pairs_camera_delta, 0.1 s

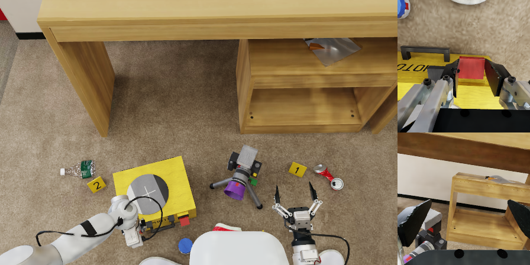R 293 157 1112, -5 -91 40, 99 -11 -11, 98. L -242 399 1425, 0 43 90, -96 25 -12, 36. Camera 1581, -1 -47 -88

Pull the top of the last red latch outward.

L: position x=+4 y=+16 z=-3 rotation rx=-1.0 ry=+0.5 rz=+0.0 grip=-6
